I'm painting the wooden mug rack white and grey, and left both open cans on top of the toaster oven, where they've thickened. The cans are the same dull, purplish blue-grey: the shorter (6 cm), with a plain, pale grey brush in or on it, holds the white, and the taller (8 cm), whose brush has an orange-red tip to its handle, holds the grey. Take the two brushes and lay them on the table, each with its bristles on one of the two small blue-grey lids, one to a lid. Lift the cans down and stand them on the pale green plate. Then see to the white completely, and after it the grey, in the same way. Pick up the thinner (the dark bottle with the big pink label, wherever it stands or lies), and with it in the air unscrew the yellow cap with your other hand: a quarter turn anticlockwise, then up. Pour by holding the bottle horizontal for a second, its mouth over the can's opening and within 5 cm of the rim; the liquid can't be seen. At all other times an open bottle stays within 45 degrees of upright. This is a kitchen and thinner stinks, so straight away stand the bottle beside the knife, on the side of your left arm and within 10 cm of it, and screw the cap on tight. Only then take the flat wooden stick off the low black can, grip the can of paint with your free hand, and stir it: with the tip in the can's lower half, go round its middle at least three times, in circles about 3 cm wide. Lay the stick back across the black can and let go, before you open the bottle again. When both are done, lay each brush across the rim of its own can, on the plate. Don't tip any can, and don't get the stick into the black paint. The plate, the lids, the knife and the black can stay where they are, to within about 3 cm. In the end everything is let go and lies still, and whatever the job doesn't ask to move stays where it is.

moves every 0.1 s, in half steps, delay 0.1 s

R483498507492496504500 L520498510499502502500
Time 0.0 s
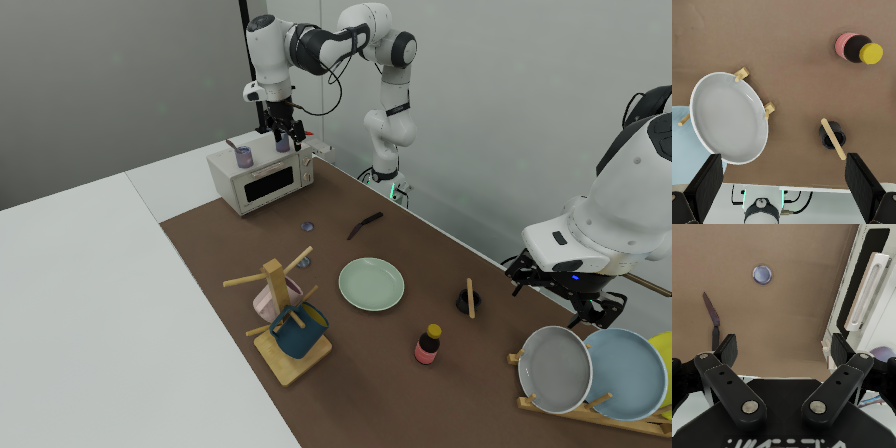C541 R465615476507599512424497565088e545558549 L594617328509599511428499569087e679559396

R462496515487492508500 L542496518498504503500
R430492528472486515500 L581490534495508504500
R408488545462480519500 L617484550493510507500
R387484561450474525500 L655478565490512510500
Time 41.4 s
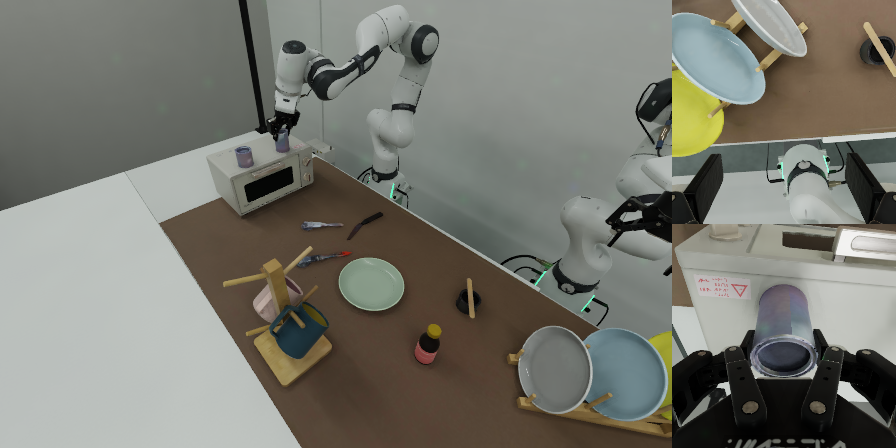C541 R448633531475594523431500428057e571556571 L648610351500600500440500580087e724568439

R519442477500492500490
R535436451500482500490
R562460411500466497490
R583488382500456497490
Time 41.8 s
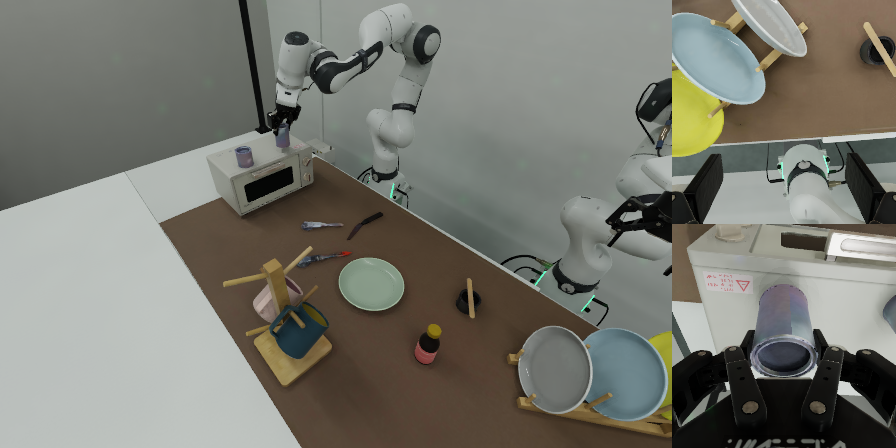C541 R451625527473593523433499426057e573557572 L648610351500600500440500580087e724568439

R597514363499448494490
R606532357499446494490
R608544361497444493490
R604548363497444493490
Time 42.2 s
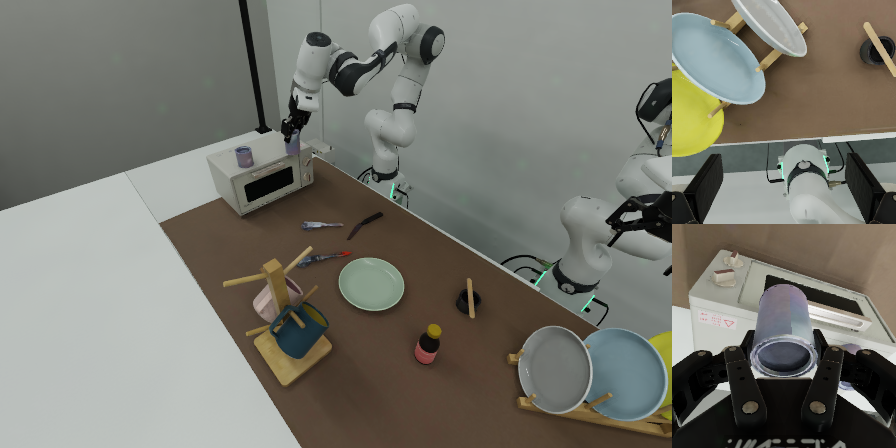C541 R464624507468593518451501413057e575557575 L648610351500600500440500580087e724568439

R601552363496442495490
R598554364496442495490
R598558361496444495490
R596560360497444493490
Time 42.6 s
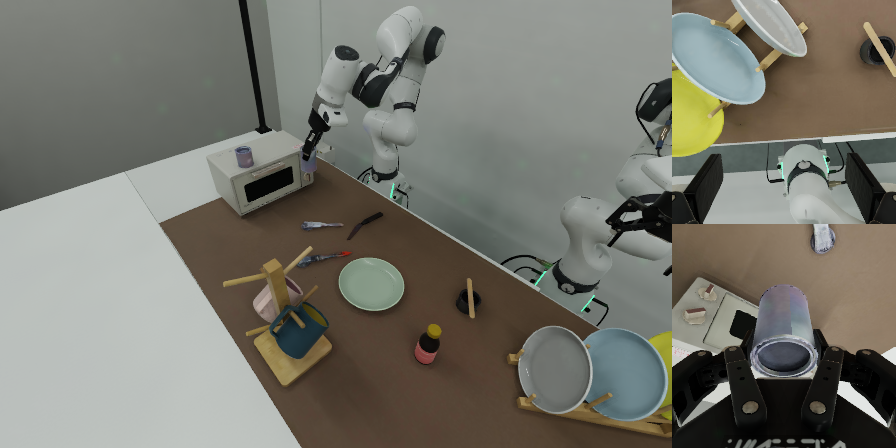C541 R480630486465593510476501403057e575558576 L648610351500600500440500580087e724568439

R591566356497444493490
R589572352499444492490
R586578350500446490490
R586582350500446490490
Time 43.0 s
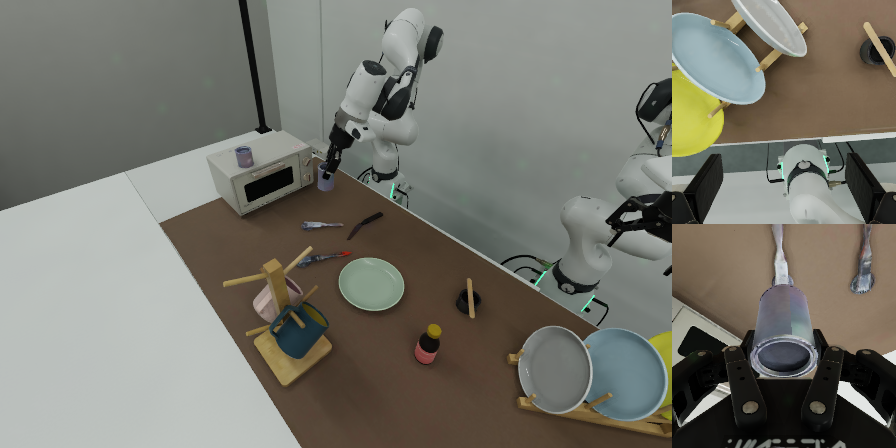C541 R495636466462593500502500400057e572557574 L648610351500600500440500580087e724568439

R586584347501448491490
R584582346501448491490
R584580343503448492490
R579582343502446494490
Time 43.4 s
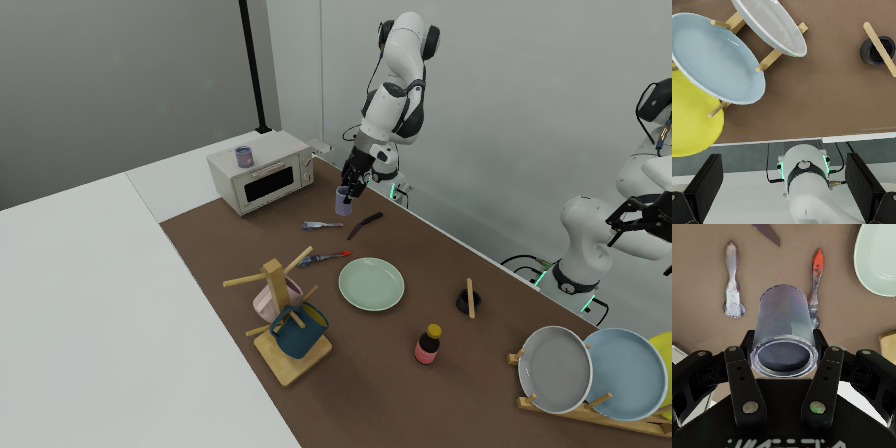C541 R510647446465593491527500404057e567556564 L648610351500600500440500580087e724568439

R575584342504446495490
R575588342502448497490
R572590345502450497490
R573592348502450497490
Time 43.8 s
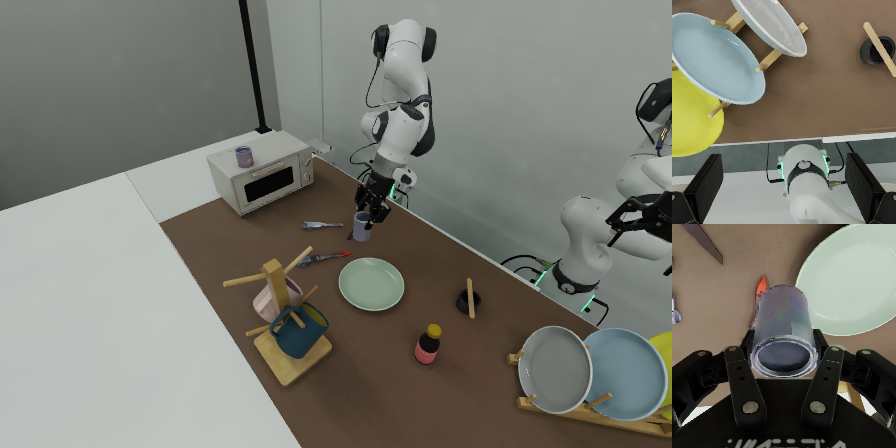C541 R524657426469593483549500413057e560556550 L648610351500600500440500580087e724568439

R563586361504456495490
R553578375504460495490
R537564398501468496490
R525552417501474496490
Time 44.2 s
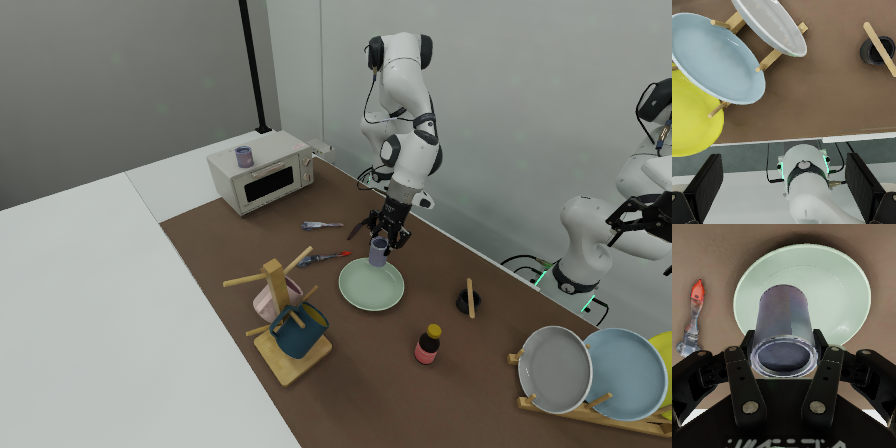C541 R536667410473594478566501425057e554560535 L648610351500600500440500580087e724568439

R509536443500482497490
R501524461501488498490
R494518474501492498490
R494514481501492498490
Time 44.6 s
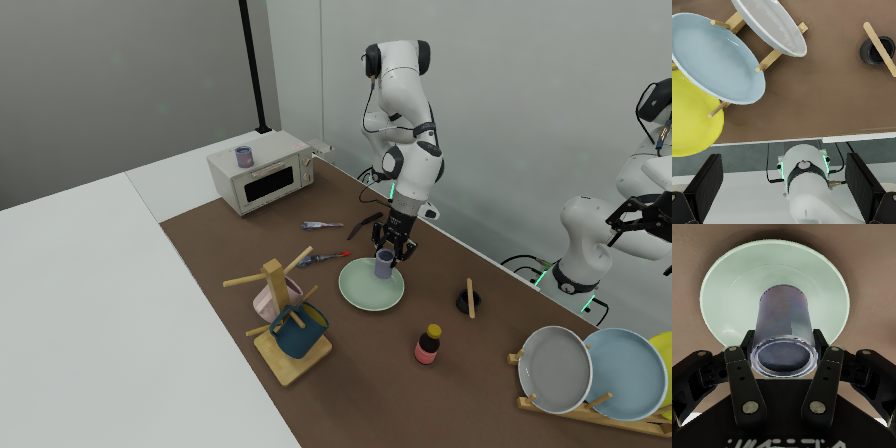C541 R539671403475594476571501429057e552563528 L648610351500600500440500580087e724568439

R494516484501494498490
R493518485501494498490
R493518485
R494514488
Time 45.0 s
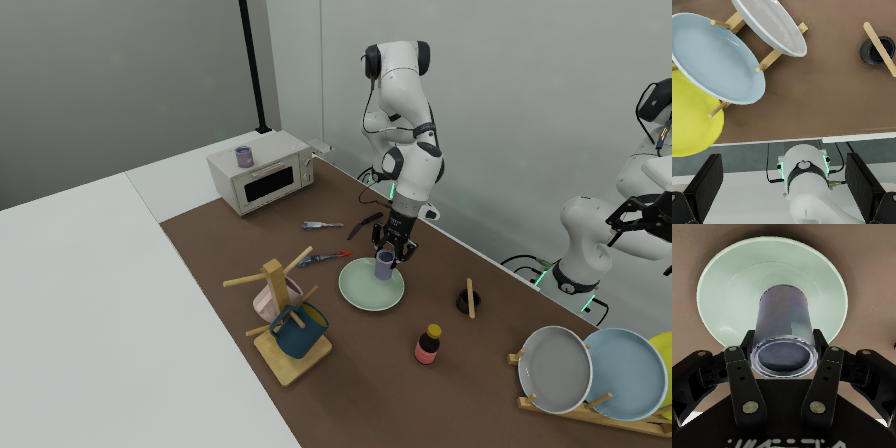C541 R539671402476594476572501430057e551564528 L648610351500600500440500580087e724568439

R493508490
R494502495
R496498499
R498496503
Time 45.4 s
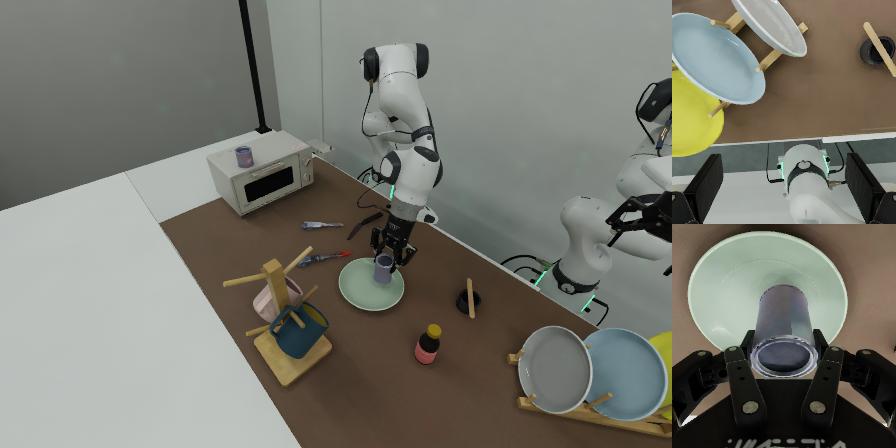C541 R538673400477594476573500431057e550565525 L648610351500600500440500580087e724568439

R499496504
R499496504
R501496506
R501496506
R501496506
R501496506
R501496506
R501496506
R501512506
R501530506503500500490
R503542507
R503552507
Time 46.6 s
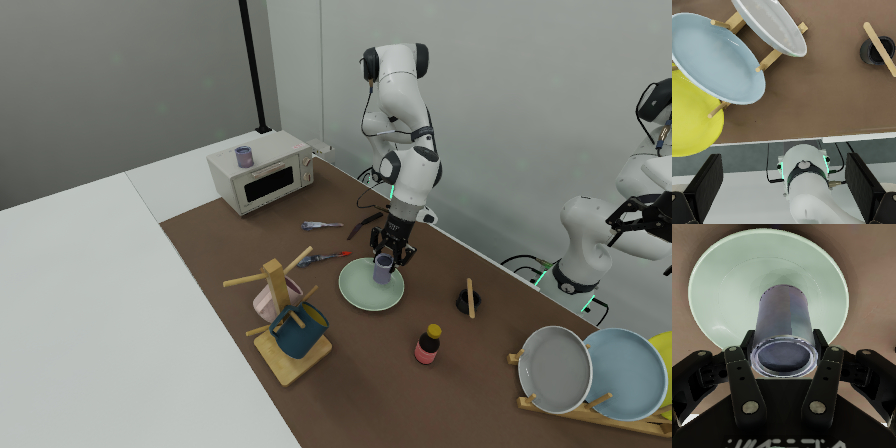C541 R538674401476594476573501432057e550565525 L648610351500600500440500580087e724568439

R503552502
R504550498
R505538496
R506528495
